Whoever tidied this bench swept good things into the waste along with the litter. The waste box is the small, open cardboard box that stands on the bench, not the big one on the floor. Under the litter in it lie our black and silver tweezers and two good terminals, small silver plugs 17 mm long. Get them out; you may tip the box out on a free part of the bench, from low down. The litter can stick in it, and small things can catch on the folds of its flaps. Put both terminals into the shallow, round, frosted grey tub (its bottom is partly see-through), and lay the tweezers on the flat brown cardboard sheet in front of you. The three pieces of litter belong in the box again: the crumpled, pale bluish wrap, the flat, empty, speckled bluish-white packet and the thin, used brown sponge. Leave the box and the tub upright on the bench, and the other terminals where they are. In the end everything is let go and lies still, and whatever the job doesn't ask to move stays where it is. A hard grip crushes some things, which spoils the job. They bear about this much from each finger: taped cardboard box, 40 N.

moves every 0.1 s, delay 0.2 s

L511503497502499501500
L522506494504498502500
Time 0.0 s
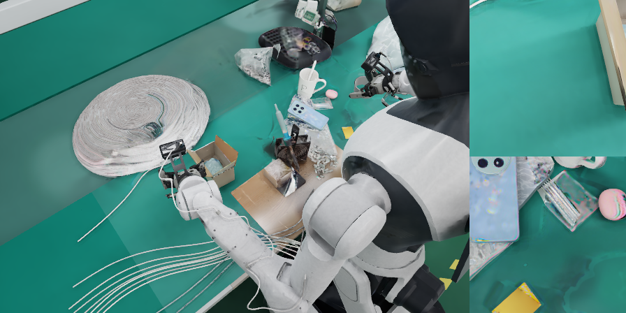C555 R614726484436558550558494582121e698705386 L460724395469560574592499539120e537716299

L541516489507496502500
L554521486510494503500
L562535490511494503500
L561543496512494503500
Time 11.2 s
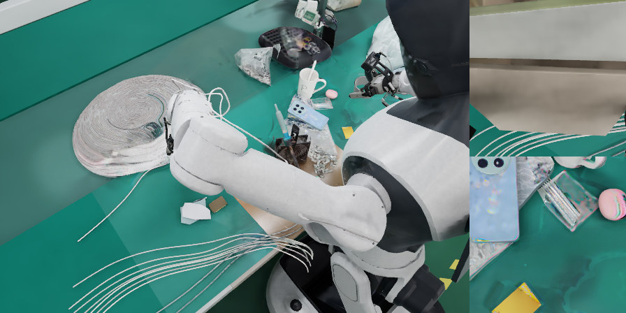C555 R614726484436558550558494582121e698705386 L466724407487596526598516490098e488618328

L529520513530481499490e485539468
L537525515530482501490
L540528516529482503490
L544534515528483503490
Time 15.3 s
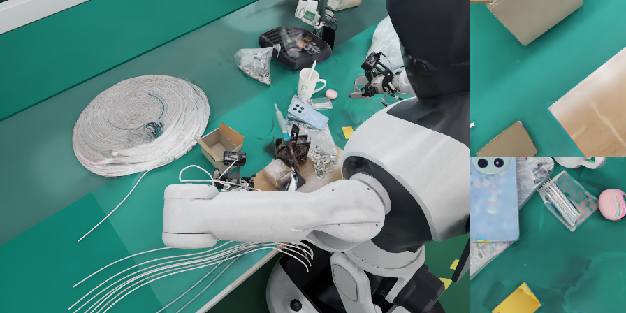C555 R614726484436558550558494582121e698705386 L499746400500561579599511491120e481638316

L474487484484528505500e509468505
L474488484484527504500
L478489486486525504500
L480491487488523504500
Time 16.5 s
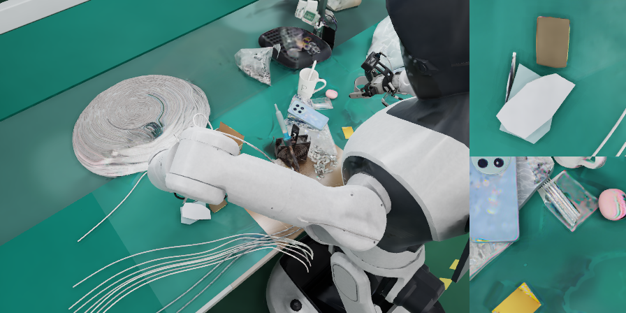C555 R614726484436558550558494582121e698705386 L486738386538587530565498424120e487619328

L499501498
L499501498
hold
hold
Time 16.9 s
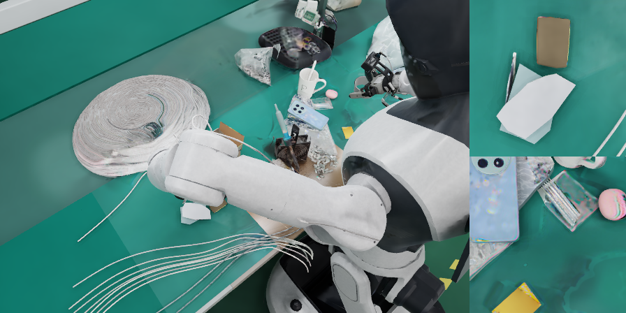C555 R614726484436558550558494582121e698705386 L485738385538587530565498424120e487619328

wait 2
L501512500497500505460
L503523500493501509460
L509538501488503513460
L509548501485503517472
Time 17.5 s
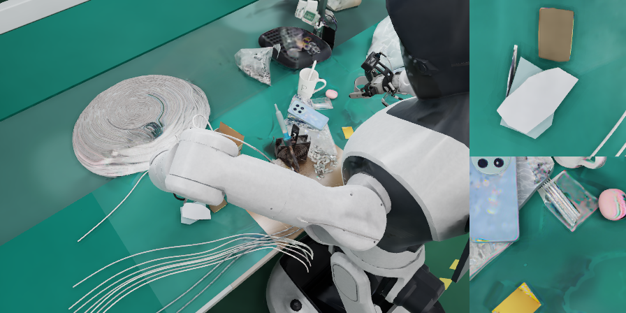C555 R614726484436558550558494582121e698705386 L485743385532591526565499424089e488621332

L512549500485503517483e506521543
L511546499487503515493e507526538
L510539501490503511500
L508534501492503509500
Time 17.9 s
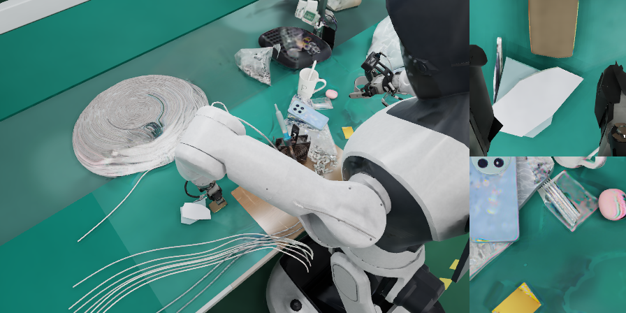C555 R614726484436558550558494582121e698705386 L486760385511599509564500423061e490625345

L504526501495501506500
L504521500497501503500
L501514501e498514502
L502509501e497510498
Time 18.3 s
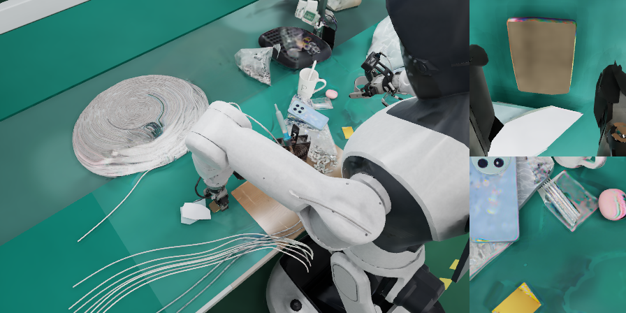C555 R614726484436558550558494582121e698705386 L488772385499600499562500421060e493634356

L501504501
hold
hold
hold
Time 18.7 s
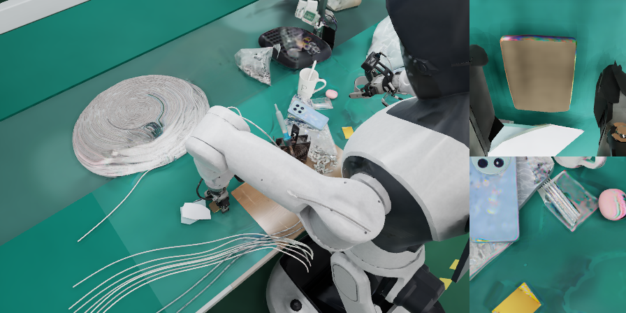C555 R614726484436558550558494582121e698705386 L488775385499600498561499421060e492638356

hold
L500501500
L500502500
L500503500
L500503501
L500503501
L500500500
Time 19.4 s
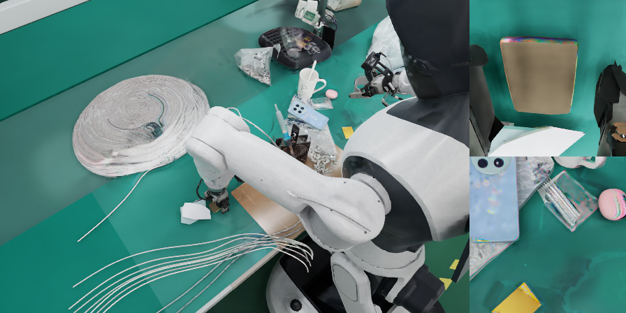C555 R614726484436558550558494582121e698705386 L488776385499600498561500421060e492638356

L500500500
L500499500
L501498499
hold
hold
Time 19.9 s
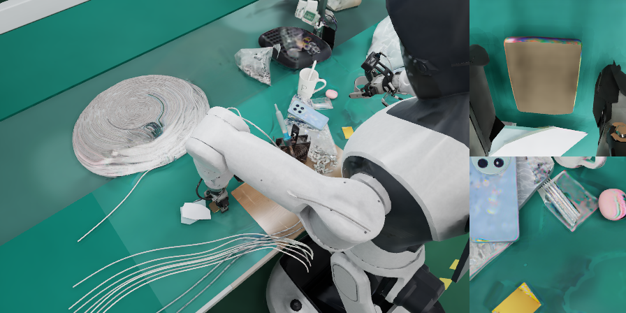C555 R614726484436558550558494582121e698705386 L488776385499600498561500421059e492638356

hold
hold
hold
L499499500500500500460
L499498500500500500460
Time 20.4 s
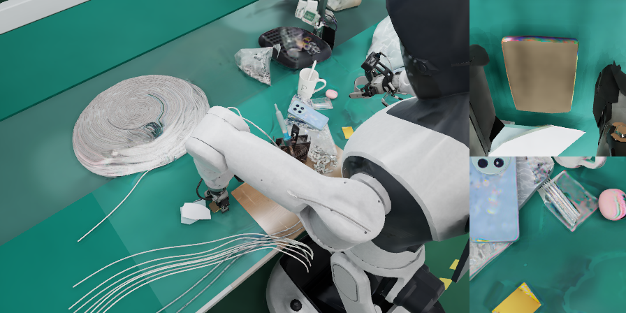C555 R614726484436558550558494582121e698705386 L488775385499600498561500421059e492638356

L500499500500500500460
L501500500500500500464
L501500500500500500464
L500500500500500500464
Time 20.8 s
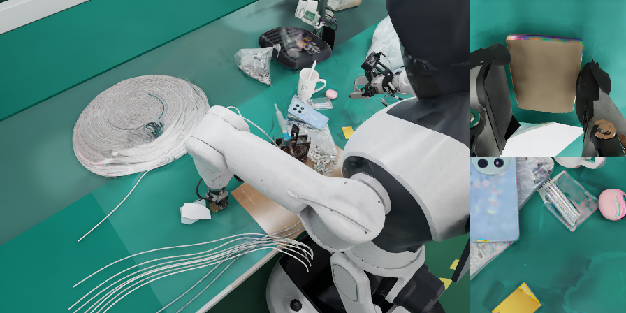C555 R614726484436558550558494582121e698705386 L488775385499600499561500421037e492637356

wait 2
L500489501
L500479501
L500461506502499501490
L500448509503499502490
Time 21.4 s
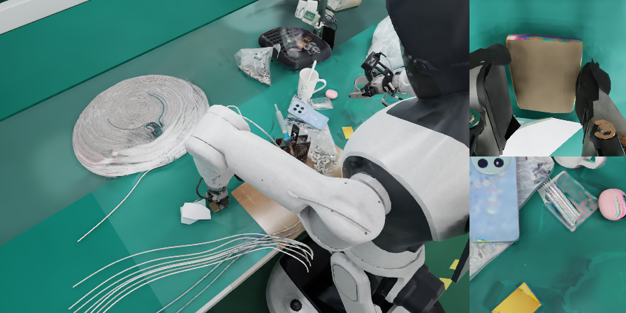C555 R614726484436558550558494582121e698705386 L488772385499600498561500421037e492635355

L501439519505500503490e502458474
L501438524506500504490e504461473
L505440535507499503490
L505443540506499504490
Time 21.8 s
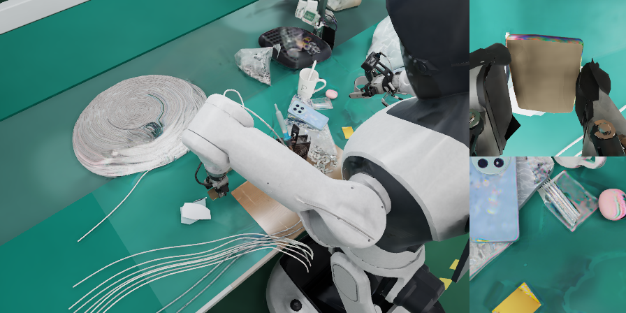C555 R614726484436558550558494582121e698705386 L488753389495600502562505422037e494621349

L505453550505501504490
L506461556504501503490e511494513
L506475560503501502490e508507523
L508488561
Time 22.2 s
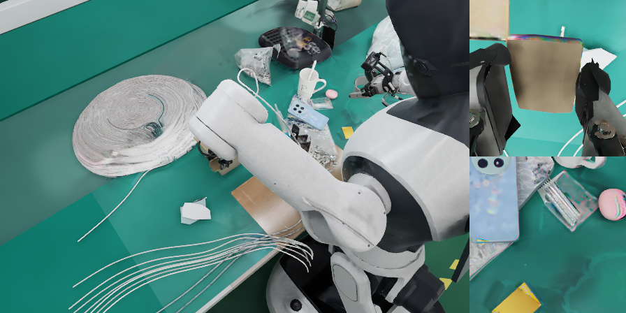C555 R614726484436558550558494582121e698705386 L490732406491599509563513423037e498611347

L506509551
L503524543
L500542526
L499551516
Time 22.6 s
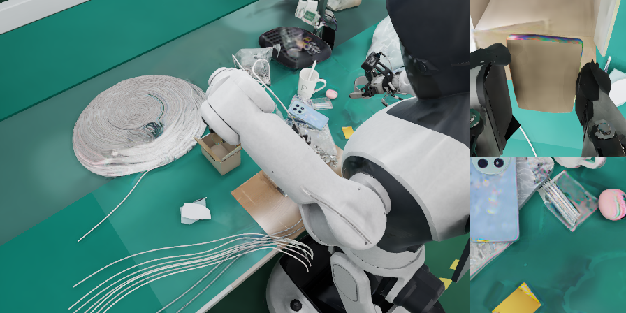C555 R614726484436558550558494582121e698705386 L492729428489599511562516423037e502617358

L497556507e494548514
L497556505e494550510
L499550504
L500544504
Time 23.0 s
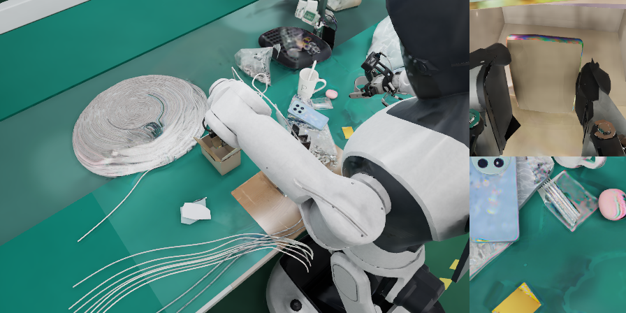C555 R614726484436558550558494582121e698705386 L490751434489599511562516423037e503635368

L500535504
L499529502
L499519501
L501513501
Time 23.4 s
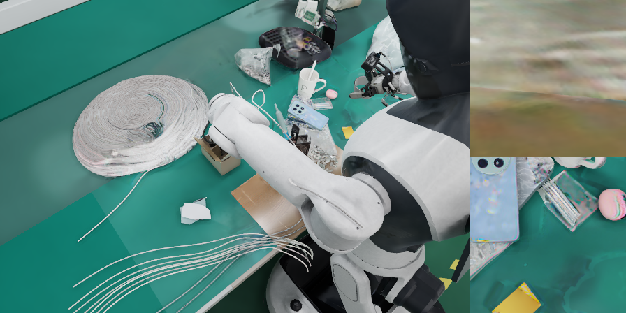C555 R614726484436558550558494582121e698705386 L489765436489599511562515423037e504647371

L501507500
L502503500
hold
hold
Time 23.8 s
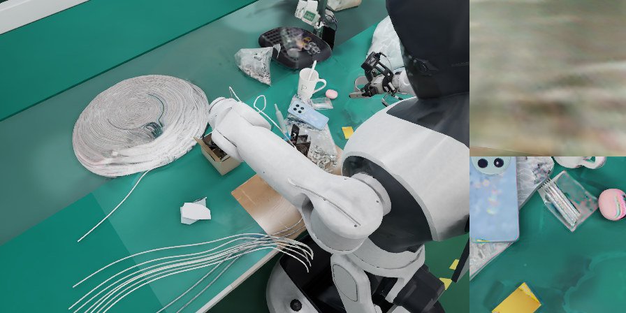C555 R614726484436558550558494582121e698705386 L489768436489599511562515423037e505651372

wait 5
L500500500500500500514
L500500500500500500508
L500500500500500500506
hold
hold
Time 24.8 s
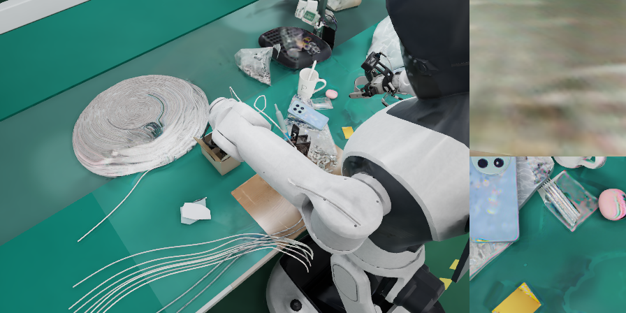C555 R614726484436558550558494582121e698705386 L489768436490599511562515423045e505651372

hold
L501488498
L502477497
L502455496
L504441495
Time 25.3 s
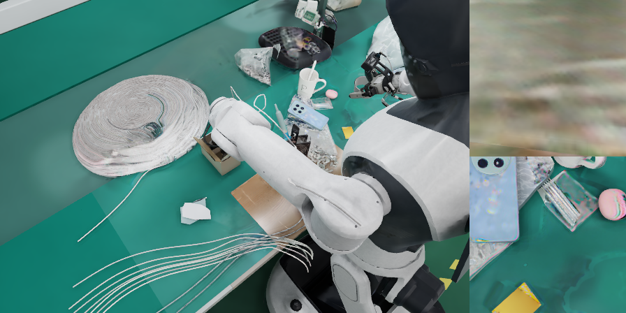C555 R614726484436558550558494582121e698705386 L490765435490599510562514423044e503646370

L505432496e485452474
L505432495e487458471
L505441495504500496500
L501450493505500493500
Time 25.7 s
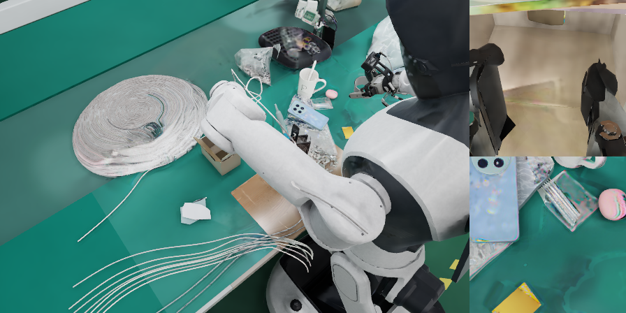C555 R614726484436558550558494582121e698705386 L491744432489599510562514423044e499633364

L492467488508501484500
L488478487512502477500
L480489483513500475500e469524451
L481494484512500474500e475533459
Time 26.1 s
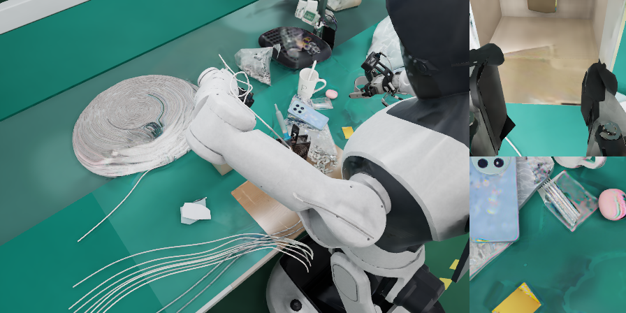C555 R614726484436558550558494582121e698705386 L492727429507598518562510422044e493625350

L484497486510499477500
L486498489509499482500
L491499494506500488500
L492500495503499493500e504493510
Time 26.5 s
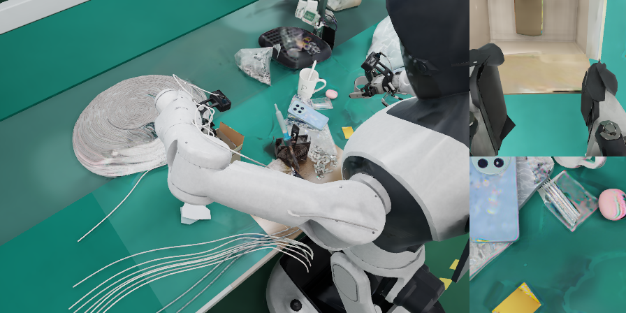C555 R614726484436558550558494582121e698705386 L486724423542584534562501422044e484634337

L495500497
L495499498
L498499501
hold
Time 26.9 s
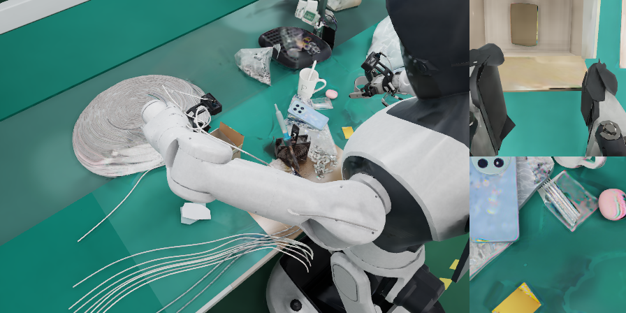C555 R614726484436558550558494582121e698705386 L484724421547581536563498422044e484634337

hold
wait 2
L497505491499502502500
L493510482498503503500
L487521467495503506500
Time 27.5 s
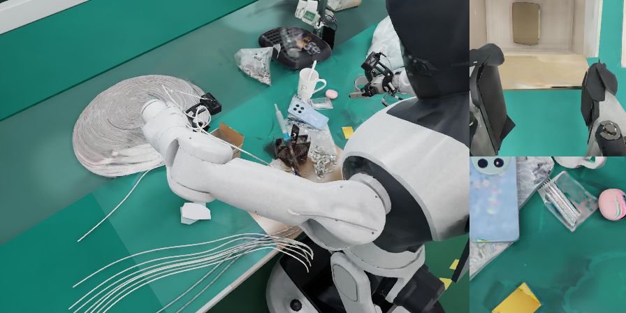C555 R614726484436558550558494582121e698705386 L484724421546581536562499422044e484634337

L483530457494504508500e498497488
L485541453492506510500e499499493
L487547455491507512500
L494550463492506511500
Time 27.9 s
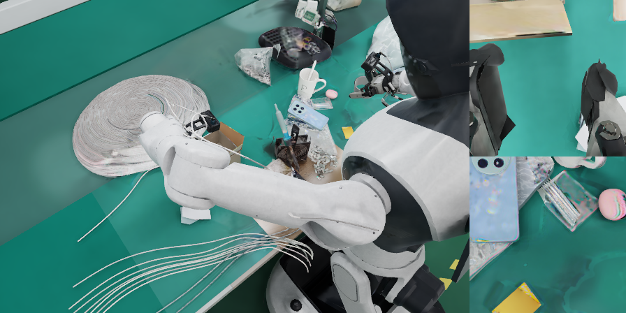C555 R614726484436558550558494582121e698705386 L478734408539588527557500418044e483634334

L500550470493505510500
L503542479494505508500
L505534485494505507500
L502523491496503505500
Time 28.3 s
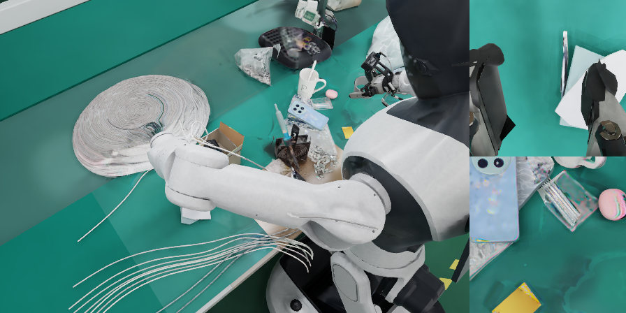C555 R614726484436558550558494582121e698705386 L475755393525596514549500413044e483638334

L503515493498501502500
L501507496
L501503498e502498506
Le502498506
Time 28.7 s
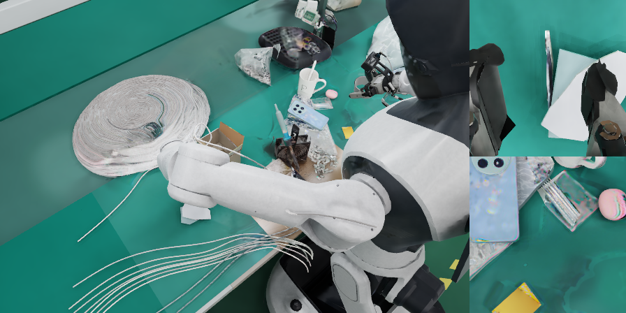C555 R614726484436558550558494582121e698705386 L476761391520597510547500412044e483640337

hold
hold
hold
hold
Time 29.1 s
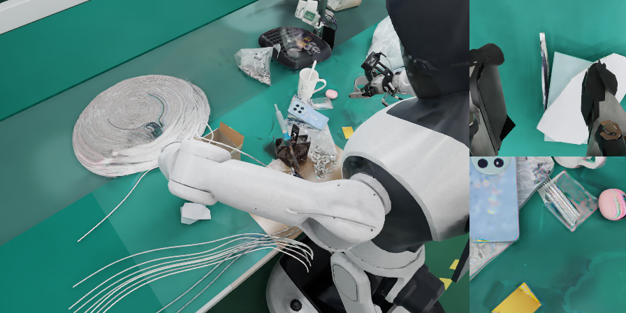C555 R614726484436558550558494582121e698705386 L476762391521597510547499412044e484640338

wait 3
L498500499500494500524
L497500498500488500524
L496499495500479500516
L495498495500472500500
L494498494500468500500
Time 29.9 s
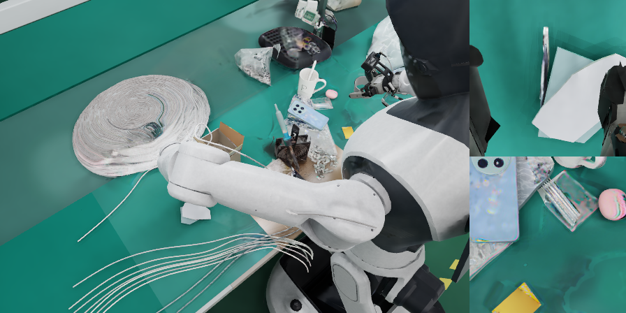C555 R614726484436558550558494582121e698705386 L475762390519597513558500419067e483639336

L493498494500466500500
L493498493500466499500
L494498493500466499500e496505473
L494498493500465500500e496508472
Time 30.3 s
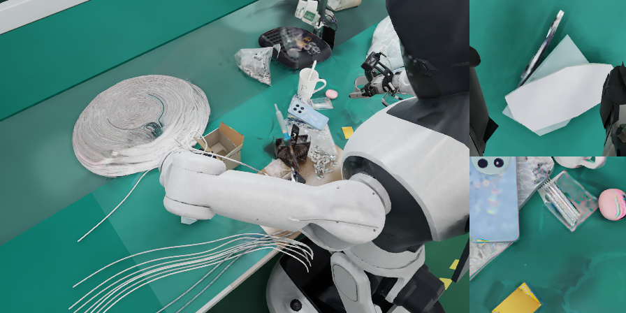C555 R614726484436558550558494582121e698705386 L471761389510597520589500455068e482638329

L496499494501465499500
L496500493500466499500
L495500493500466499500
L496499493500466499500
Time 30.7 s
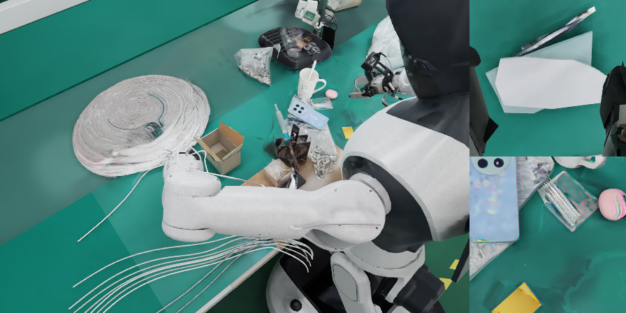C555 R614726484436558550558494582121e698705386 L467760387499597523600500505068e481640320

L495499492500465499500e499512484
L495499493500466500500e500514485
L496500494501465499500
L496500494501466499500
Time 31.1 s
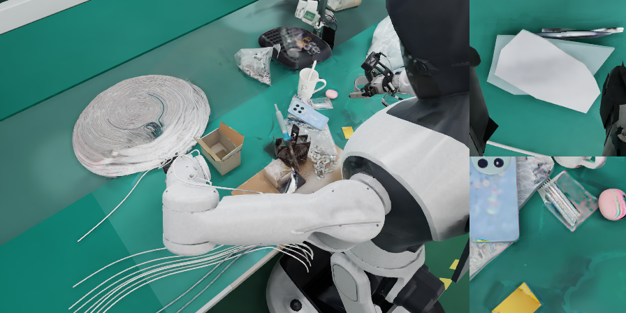C555 R614726484436558550558494582121e698705386 L463759385488597519584500554068e480642315

L494500493500466500500
L495500494500469500500
L496500495500472500500
L496500495500477500500
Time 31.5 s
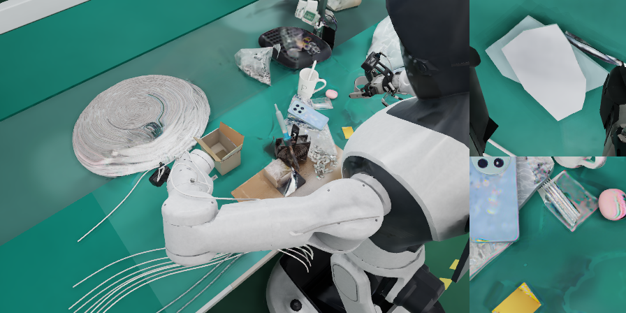C555 R614726484436558550558494582121e698705386 L459759382480597511548500588068e480647312

L496501496500482500500
L497501497500488500500
L498501498500493500500
L500501499500497500500
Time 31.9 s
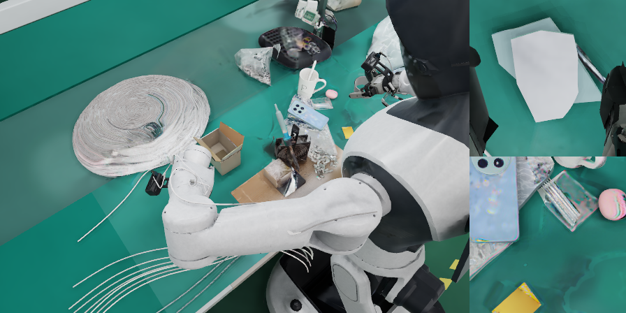C555 R614726484436558550558494582121e698705386 L457758381478597505519500598068e480651312

hold
hold
hold
hold
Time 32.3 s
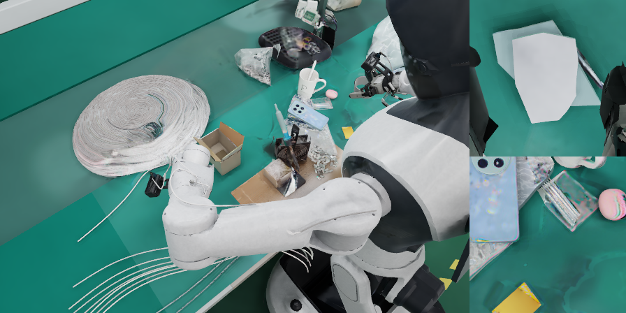C555 R614726484436558550558494582121e698705386 L457759381477597504514499599068e480651312

L502505499502501495500
L503510499503502491500
L500514497503502488500
L501515499504502486500
L500517499504502488500
L500520498503502491500
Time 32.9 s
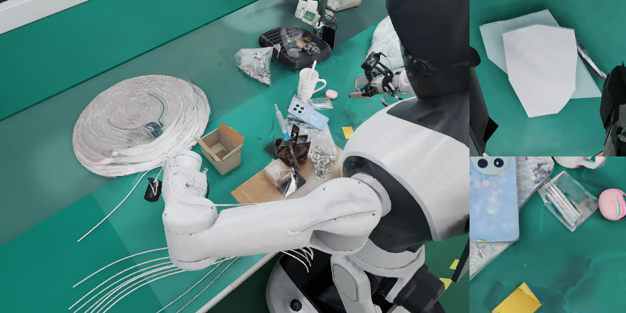C555 R614726484436558550558494582121e698705386 L459763381493599509517492598068e480652312

L500519497501501495500
L500517498
L502512499
L502508499
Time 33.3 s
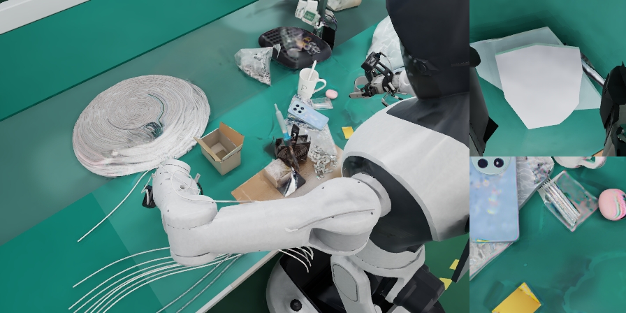C555 R614726484436558550558494582121e698705386 L459770381504599513517486598068e480655315

L500504500
hold
hold
hold
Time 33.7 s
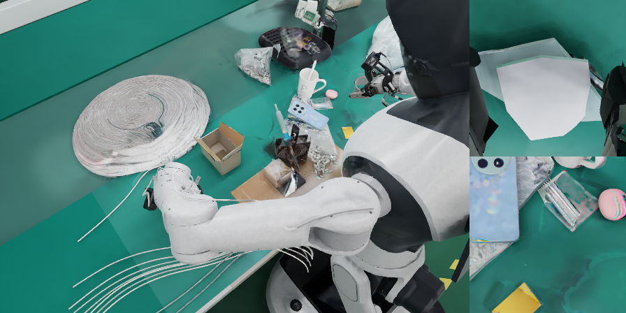C555 R614726484436558550558494582121e698705386 L459772380504599513517487598068e481656316

hold
hold
hold
hold
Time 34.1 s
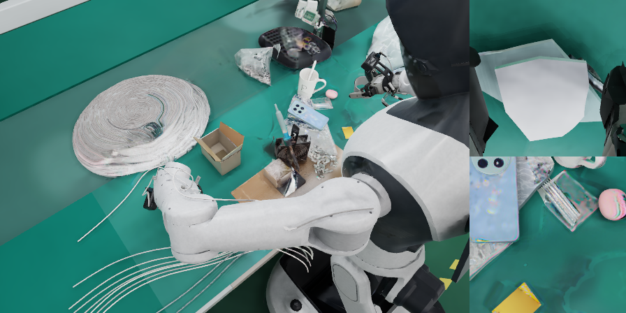C555 R614726484436558550558494582121e698705386 L459772381504599513517487598068e481656316

L501500500500500500460
L501500500500500500460
L500500500500500500460
L500500500500500500460
L500500500500500500460
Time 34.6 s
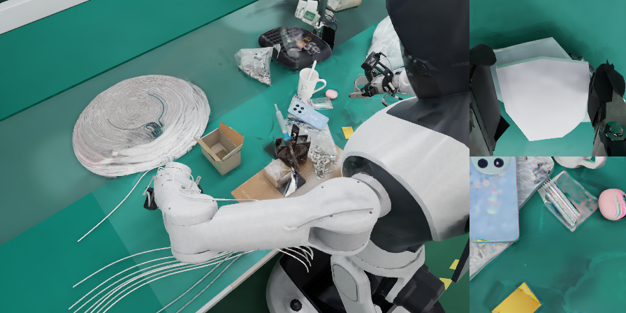C555 R614726484436558550558494582121e698705386 L460772381504599513517487598052e481656316

L500500500500500500460
hold
L500488500
L500477500
L500456507500503502490
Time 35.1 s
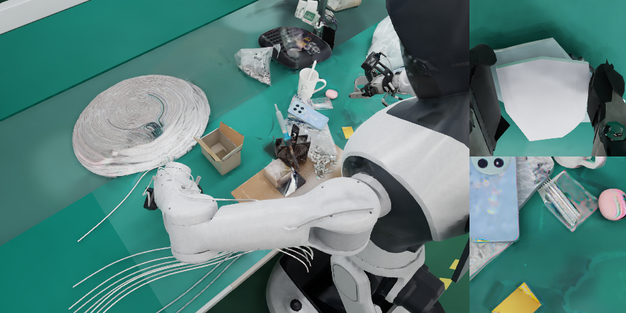C555 R614726484436558550558494582121e698705386 L460772380504599513517487598052e480655316

L502443513500506503490
L507436527501512506490
L510437534500516509490
L515440543500519510490
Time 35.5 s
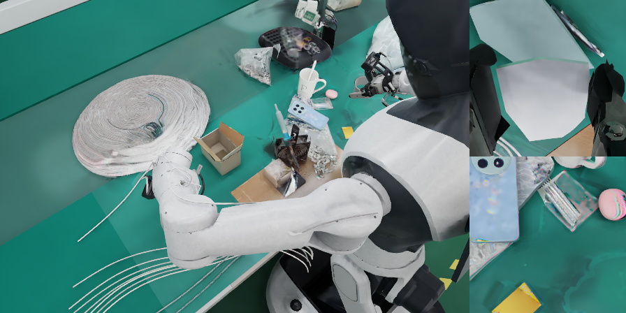C555 R614726484436558550558494582121e698705386 L461752384501599510526490596052e480646313

L517444547501519511490
L518453553503519512490e502482527
L519460558505519513490
L522472564507517513490
